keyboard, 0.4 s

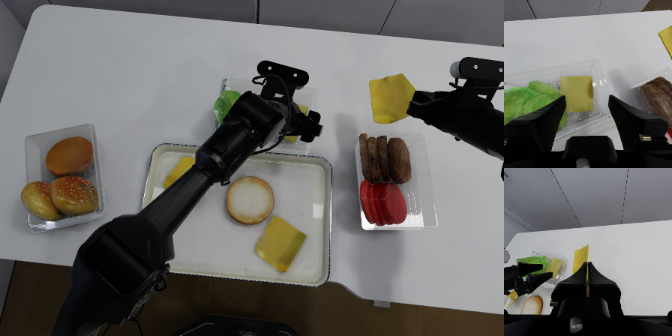R 293 574 325, -26 66 70, 95 29 8, 1. L 82 672 335, 32 84 43, 91 -15 -39, 75. Camera 759, 1 95 33, 100 -1 0

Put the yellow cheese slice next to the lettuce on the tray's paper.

R> x1 L> a4 f11 w4 i1 e3 j4 z10
